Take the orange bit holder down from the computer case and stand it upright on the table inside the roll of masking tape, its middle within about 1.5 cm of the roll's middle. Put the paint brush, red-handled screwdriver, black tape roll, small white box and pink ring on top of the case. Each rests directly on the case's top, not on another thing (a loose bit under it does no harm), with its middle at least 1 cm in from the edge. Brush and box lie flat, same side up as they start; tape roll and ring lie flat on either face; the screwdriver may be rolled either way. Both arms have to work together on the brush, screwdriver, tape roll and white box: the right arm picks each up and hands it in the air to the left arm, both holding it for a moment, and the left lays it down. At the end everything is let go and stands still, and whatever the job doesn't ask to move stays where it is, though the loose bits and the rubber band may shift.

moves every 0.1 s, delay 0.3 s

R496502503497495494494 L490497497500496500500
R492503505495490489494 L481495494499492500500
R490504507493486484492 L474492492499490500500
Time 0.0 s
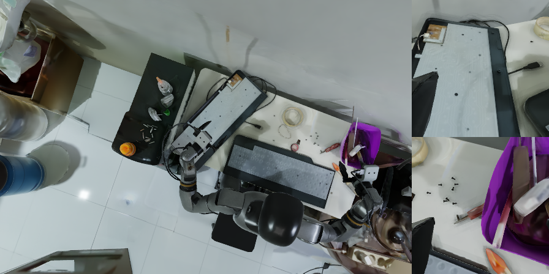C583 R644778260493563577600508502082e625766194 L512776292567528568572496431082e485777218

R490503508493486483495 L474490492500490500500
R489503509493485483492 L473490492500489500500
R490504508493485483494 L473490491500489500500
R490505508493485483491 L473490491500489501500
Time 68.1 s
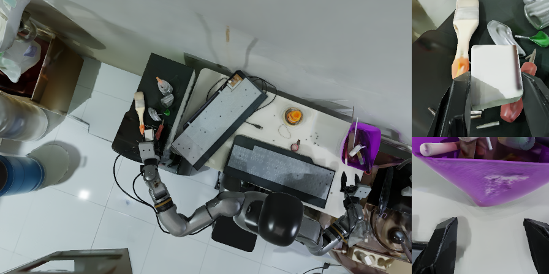C583 R655799248517542589598504479048e609776179 L444763283481544588598505519033e476741204

R525504490497510498500 L477502498499488499490
R525505490497510498500 L475501498499487500490
R518503490497507498500 L484501498499492500490
R516502491497506498500 L487502498499493500490
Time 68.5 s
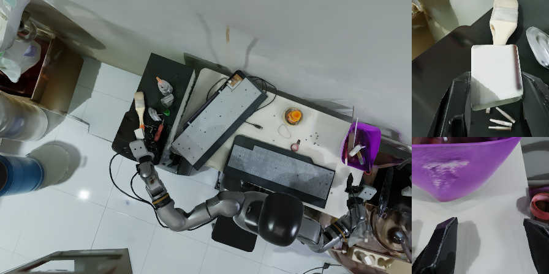C583 R663802246529544585594504466048e610777181 L435764284468544584593500536033e475743208

R516500492497505498500 L488501499499493500490
R516500493497505498500 L489501501499494500490
R515501492498505498500e502501505 L490501500499495500490
R514501492498505498500 L490501500499495499490
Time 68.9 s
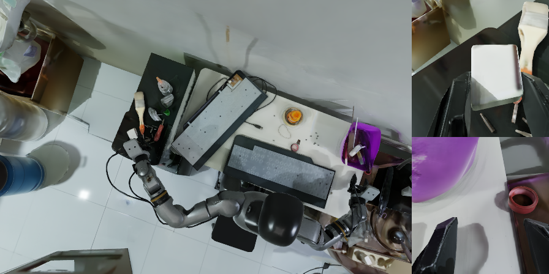C583 R667804244535546582591503459048e611777183 L429764284460544580589500545033e474744210

R514501492498505498500 L491501500499495499490
R512502492497505499500 L491501500499494500490
R510500493498504499500 L494501500499496500490
R508499494498502498500 L497500500
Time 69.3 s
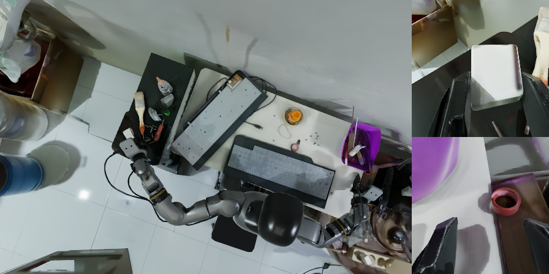C583 R672804244540546579589502454048e612777185 L425765284454545577585498552033e473744213

R506498494
R505498495
R505497496
R505497496
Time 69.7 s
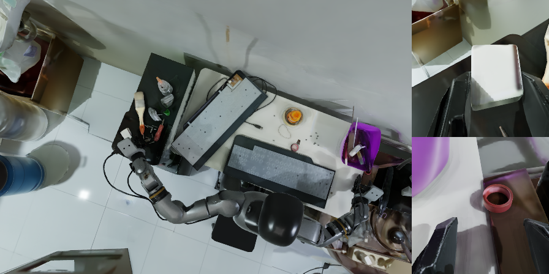C583 R673805243542547578587503451048e612777186 L423765284451545575583497556033e473744214

R504498496
R502499497
R501500498
hold
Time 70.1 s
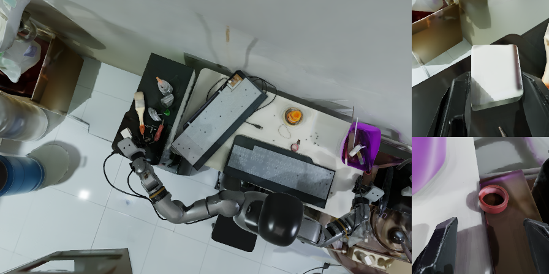C583 R674805242542547577587501451048e613777186 L423765284451545575583498556033e473744214

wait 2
R505504507 L498510502
R508508514 L497518504
R509511516500500500500 L496522505
R506512513 L496519503
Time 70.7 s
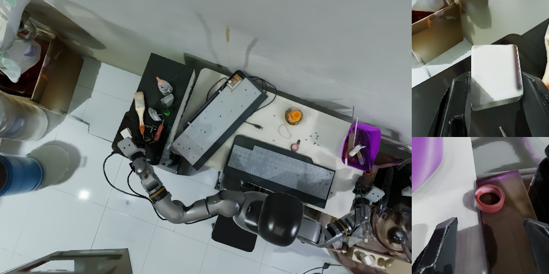C583 R675805242543547577587500451048e613777186 L423765284451545574583498556033e473744215

R505510511 L497516503
R504508510500500500500 L498513503
R502506507 L499509503
R501505507 L499507502
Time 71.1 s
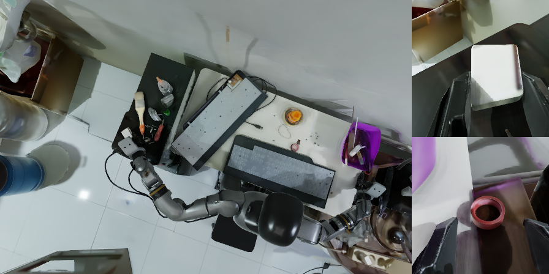C583 R678807247544547577587500450048e616777192 L422772285451546574582497557033e473747216

R502504508 L500507502
R502504509 L500508502
R501503507 L501506502
R500503506 L500505500
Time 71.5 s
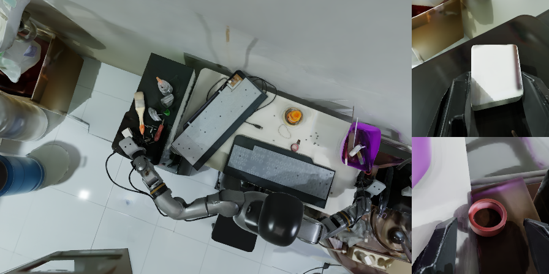C583 R679809248544546577587500450048e617777195 L421775286450546574582498557033e473748217

R500501506 L500504500
R499500505500499500460 L500502501500501501514
R499500504500499500460 L500502501500501501514
R498500504500499500466 L501501501499500501512
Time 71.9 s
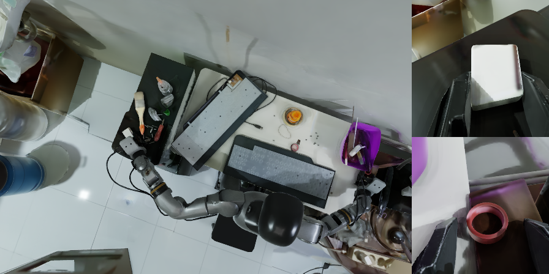C583 R680811250545547576586500449048e618776197 L421777286450546574582498557033e473749218

R498500504500499500473
R498499504500499500473
R498499504500499500473
R499500503
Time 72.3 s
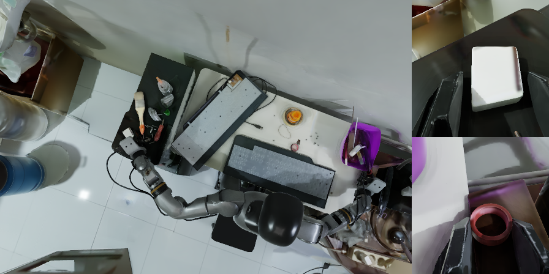C583 R680811250545547576586500449028e618776198 L421777286450545574583499556045e473750218

R499500502
hold
hold
hold
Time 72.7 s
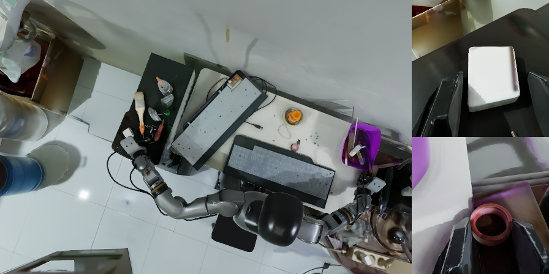C583 R680811251544547577587500450028e618776198 L422777286451546574583499556045e473750218

R499494498 L503490496501501500500
R498487497 L506479492
R493479489 L517472494505505500500
R488472483502499501490 L527471500509508500500
R478469486502494505490 L537476506513512501500
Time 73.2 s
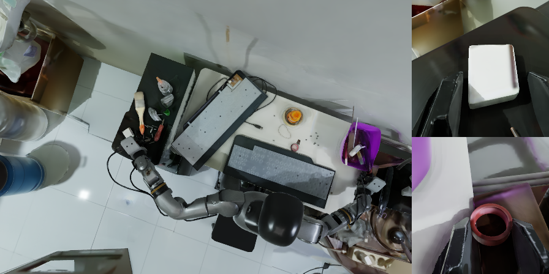C583 R680810251544547577587500451028e618776197 L422777286451546574583500556045e473749217

R470470493502489509490 L541480509514515502500
R475478497502490508490 L531485509512512502500
R476482499502489509490 L529487509511511502500
R473485500501487511490 L529489507511511502500
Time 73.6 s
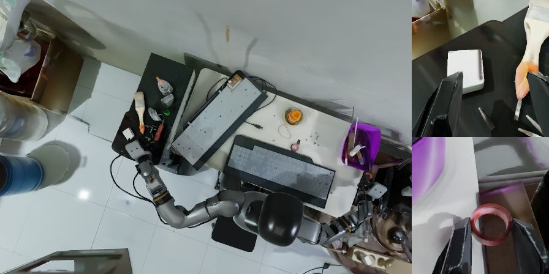C583 R674802245539549578589501454028e615776188 L431769284458539582588496548045e475749209

R469484500500485512490 L533490506511513502500
R468485500501485513490 L534489508512513503500
R468485500501485513490 L535489508512513503500
R468485500501485513490 L535489507512513503500
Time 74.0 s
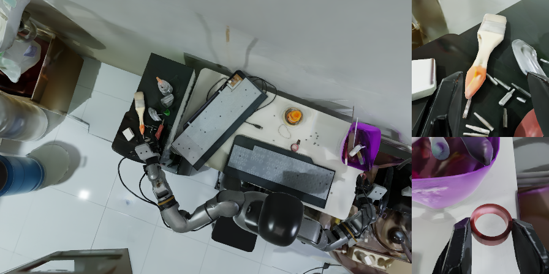C583 R664796245521553582594512469028e616773183 L442765286469527591593491534045e477753204

R468484500500484512490 L535490506511513503500
R467485499500484513490 L535491505511513502500
R465485501500484514490 L538491505512514502500
R462484503500484516490 L540491505512515503500
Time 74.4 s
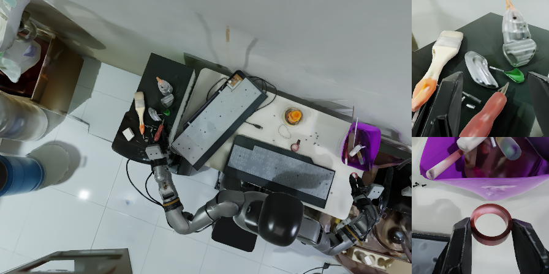C583 R654792246499554584596524485028e618770181 L452763288481515597597489521045e479758202

R462483506500485516490 L542491505512515503500
R462482508501486516490 L543492504512515503500e509519503
R462483510501487517490 L544493503512515503500e510520505
R462482511501488517490 L544494503511516504500
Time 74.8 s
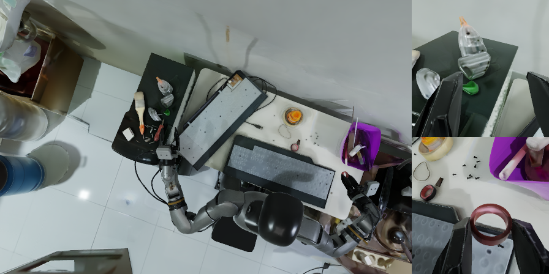C583 R642787247474552581592539504028e621766181 L464760290497501600599489503045e482763201

R472487508500491513490 L534496502508512503500
R472487509500492514490 L535497501508512503500
R470486512500492515490 L539497501509513502500
R475487511500493513490 L534497501508512502500
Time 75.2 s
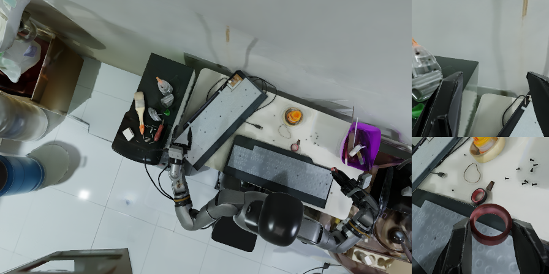C583 R627781252450544575580556521028e623765185 L480757292516485598598494483045e485770203

R474489511499494513490 L535497500508512502500
R471487514499494515490 L539497500509513503500
R471486515500493515490 L539497500509513502500
R471487515500493515490 L541497500509514503500
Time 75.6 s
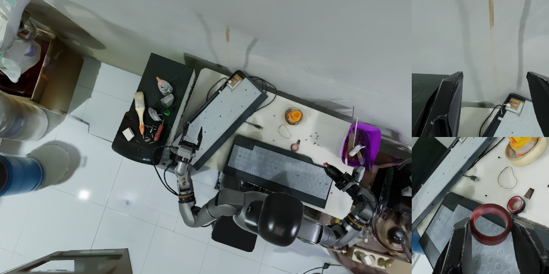C583 R618777256437535569569567529028e624767191 L491756293529477593595499470046e487774205

R470487517499494516490 L543498499509515503500
R473487516499495515490e494507522 L540498499508514502500
R474487516499495515490e494505522 L540499498508513502500
R471485518499494517490 L542500498508514503500
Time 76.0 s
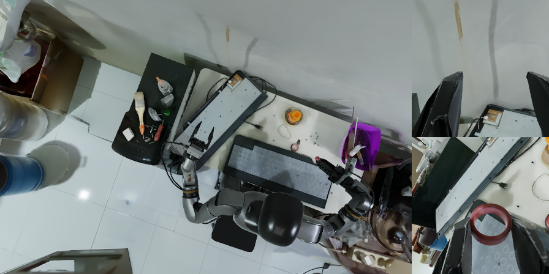C583 R609773261428526565557575534028e623770198 L501756293540470586591505459046e489777208

R471484519500494516490 L539500498508513503500
R473485518499495515490 L540500498508514503500
R473485520500496515490 L543500497508515502500
R474484518501495515490 L540500497507513502500
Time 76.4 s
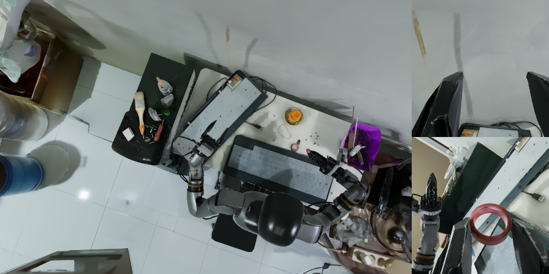C583 R597768270420511559539584537028e619774209 L516755293556462574582514445046e492781214

R474484519500495515490e490501515 L540501497507513502500
R472484522500496516490e491500514 L543501497508514503500
R473484521500496516490 L540501496507514502500
R472483523500496516490 L541501495507514503500
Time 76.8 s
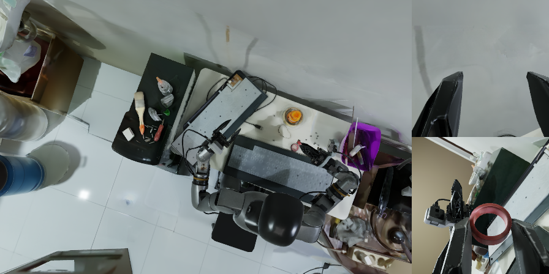C583 R588764276417498555524589538028e614776218 L529755293567458561573522435046e494784221

R473484523500496515490 L540501495507514503500
R475485521500497514490 L539500495507514503500
R481489517500498510490 L532501495506511502500e516505516
R484490514500498508490 L527500495505510501500e515504513
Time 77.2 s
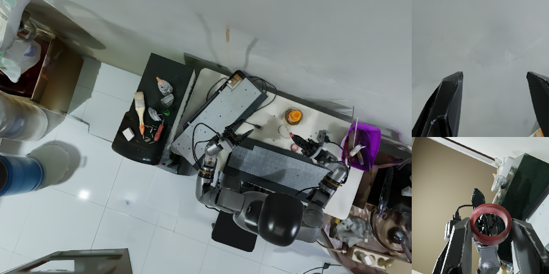C583 R579759284416484552506592538028e610776223 L542755293577456547562531428046e498787228

R486491512500498507490 L523499495504508501500
R487492510500498507490 L520498495504508501500
R488493508500498506490 L518498494504507500500
R489493506501498505490 L516497495503506500500
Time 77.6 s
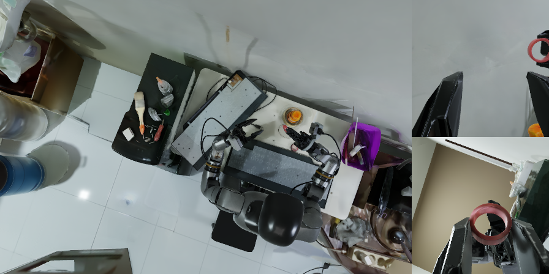C583 R573756290418475551495592538028e605775228 L551756293582456536553537424046e503788234

R490493505501498504490 L515497495503506500500
R490493505501498504490 L515496495503506500500
R490493505501497504490 L515496495503506499500
R491493505501497504490 L514496494503506499500
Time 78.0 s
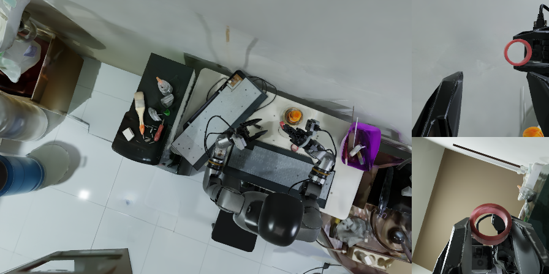C583 R570755293419471551490592538028e603775230 L555756293584457532550540423046e505788236

R493495503500498503490 L510496494503505499500
R494496501 L508496494502504499500
R495495499 L506495495502503499500
R497494499 L506495495502503499500
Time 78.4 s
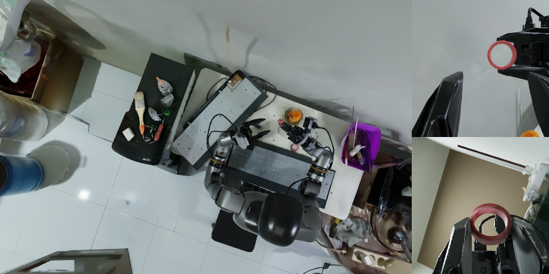C583 R568754295420468550486592538028e602774232 L558756293586457528546542422046e506788238

R497494499502498502490 L506495495502503499500
R496494499502498502490 L506494495502503499500
R497496499 L505495495502502499500
R498498500 L503496497
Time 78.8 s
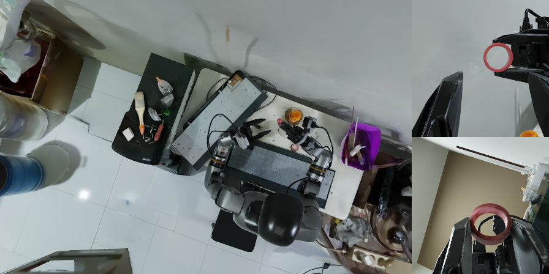C583 R568754295420468550486592537028e602774232 L559757293586457527546542422046e506788239

R498499500 L501498498
hold
hold
hold
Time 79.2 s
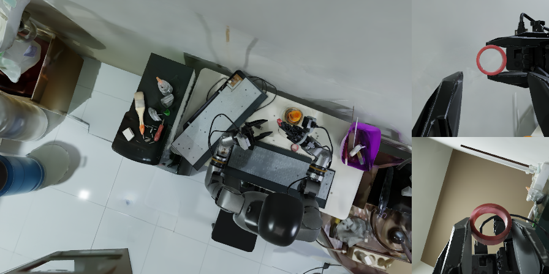C583 R567753295420466549485591538028e601774232 L560756292586456525544543421046e507788239

hold
L507498503
L513496505
L514496506
L512498506
L510498506
